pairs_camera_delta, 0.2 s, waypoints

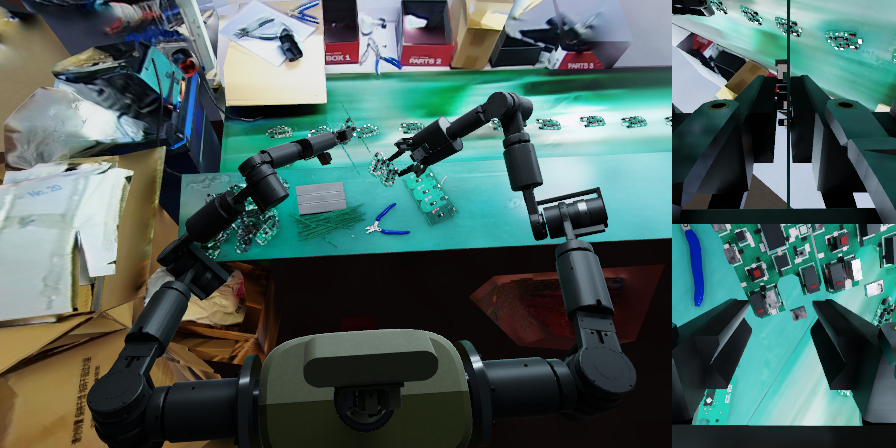R 176 -168 1203, -55 28 79, -58 -81 -11, 38. L 21 -234 1102, 56 -34 76, -79 8 61, 7. Camera 1184, 0 -40 -92

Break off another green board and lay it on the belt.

R: grip=-6 | L: position x=-4 y=-14 z=+10 rotation rx=-1.8 ry=+1.7 rz=-5.1 grip=-7
